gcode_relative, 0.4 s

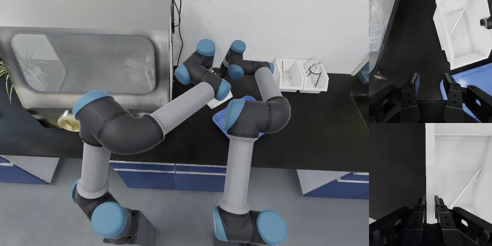R 852 -174 106, 14 16 -98, -62 79 4, 12. L 646 -43 255, 17 -4 -98, 36 -93 10, 40. Camera -98 38 1069, 53 0 -85, 4 -100 2

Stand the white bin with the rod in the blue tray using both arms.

T1 G91 G1 X-0.7 Y0.0 Z0.4 A0.0 B0.0 C0.0 S0.0
T2 G91 G1 X62.1 Y-11.2 Z-43.9 A-4.1 B-6.0 C10.2 S40.1
